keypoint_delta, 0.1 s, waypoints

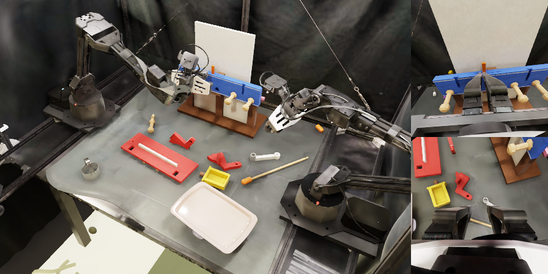R 197 641 745, -39 82 43, 72 -2 70, 24. L 1 618 1015, 52 9 85, 85 4 -52, 0. Camera 855, 0 68 74, 100 0 0

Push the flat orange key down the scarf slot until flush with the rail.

R500499500497501496504502503 L479434526500579473502579475
